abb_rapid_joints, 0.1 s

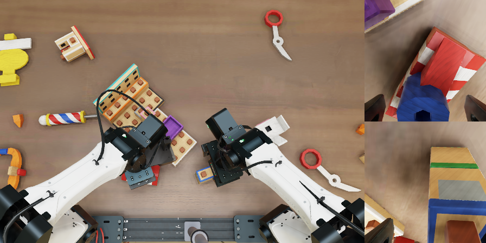R joints 33 77 41 -47 -15 103, 163 -91 55, -4 27 -96, -94 -34 -5, 66. L joints -40 82 44 -52 0 29, 163 108 48, 0 0 -100, -94 -35 0, 72. Camera 32 -2 896, 29 -1 -96, 0 -100 1
T_ROB_R: MoveAbsJ [32.8,77.2,40.8,-46.9,-15.1,103.0], vmax, fine, tool0;
T_ROB_R: g_MoveTo 66.2;
T_ROB_L: MoveAbsJ [-40.3,81.8,44.2,-52.0,-0.1,29.0], vmax, fine, tool0;
T_ROB_L: g_MoveTo 71.5;

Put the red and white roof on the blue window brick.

T_ROB_R: MoveAbsJ [33.1,77.6,39.9,-48.5,-15.2,102.9], vmax, fine, tool0;
T_ROB_R: g_MoveTo 66.8;
T_ROB_L: MoveAbsJ [-40.4,82.4,44.2,-51.4,-0.1,28.7], vmax, fine, tool0;
T_ROB_L: g_MoveTo 72.7;
